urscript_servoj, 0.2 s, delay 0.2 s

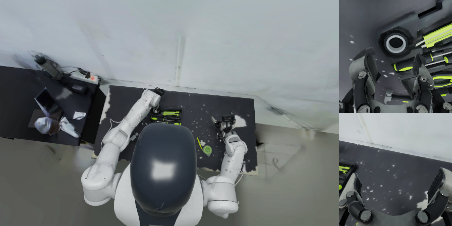R joints -100 -75 114 -113 -62 -31 29, 451 -340 212, 93 27 -27, 27 -96 -3, 120. L joints 38 -84 -48 -60 58 6 -84, 511 106 83, 14 -3 -99, -41 -91 -2, 60. Camera 67 -24 1252, 33 2 -94, 8 -100 1
servoj([-1.7381, -1.3154, 1.9942, -1.9690, -1.0862, -0.5377, 0.5082]) # right
rq_move(0) # right
servoj([0.6547, -1.4612, -0.8403, -1.0507, 1.0191, 0.1115, -1.4658]) # left
rq_move(128) # left

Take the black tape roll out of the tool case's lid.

servoj([0.5992, -1.5088, -0.7694, -0.8706, 0.9660, 0.1040, -1.3862]) # left
rq_move(131) # left
